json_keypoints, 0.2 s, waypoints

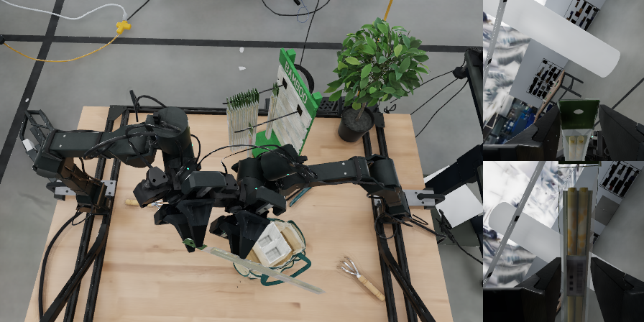R -204 3 449, -97 11 22, -14 50 -86, 21. L -194 78 489, -96 -26 -2, -12 49 -86, 28. Camera -292 1 1032, 42 1 -91, 3 -100 0
{"right": {"points": [-87.6, -10.0, 422.9, -201.1, -7.1, 466.7, -206.7, 13.3, 431.7]}, "left": {"points": [-78.0, 109.6, 491.1, -196.5, 89.8, 468.2, -191.0, 66.5, 509.4]}}

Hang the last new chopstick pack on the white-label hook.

{"right": {"points": [-86.9, -11.6, 424.0, -201.3, -5.4, 462.6, -205.2, 9.8, 437.0]}, "left": {"points": [-79.4, 110.2, 490.8, -196.9, 85.6, 475.0, -192.8, 69.5, 503.1]}}
